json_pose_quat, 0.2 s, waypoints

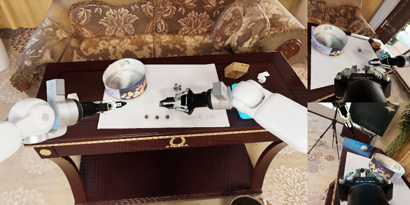R 656 -2 99, 27 88 -39, 92 -11 38, 14. L 612 138 159, 55 -66 -51, -41 -75 52, 24. Camera 86 58 765, 66 -3 -75, -5 -100 0
{"right": {"position": [0.656, -0.002, 0.099], "rotation": [0.228, -0.551, -0.626, -0.502], "gripper": 0.014}, "left": {"position": [0.612, 0.138, 0.159], "rotation": [0.342, 0.863, -0.098, 0.359], "gripper": 0.024}}

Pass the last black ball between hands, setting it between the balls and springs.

{"right": {"position": [0.655, -0.016, 0.092], "rotation": [0.225, -0.593, -0.610, -0.474], "gripper": 0.000}, "left": {"position": [0.590, 0.158, 0.162], "rotation": [0.310, 0.863, -0.093, 0.387], "gripper": 0.025}}
